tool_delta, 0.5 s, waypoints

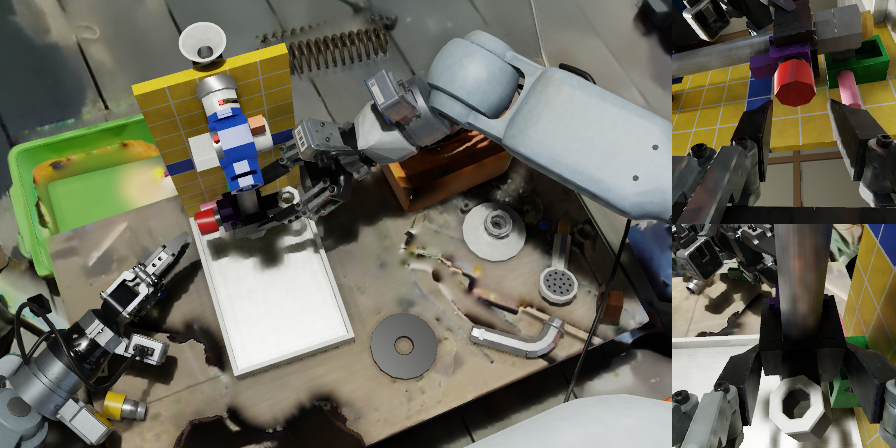R -92 870 383, -82 50 -28, -32 1 95, 50. L -184 876 337, 66 -12 74, -7 97 22, 36. Camera 984, 0 92 38, 100 0 0

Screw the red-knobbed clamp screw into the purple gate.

R507500495500499501458 L502499499500501499499
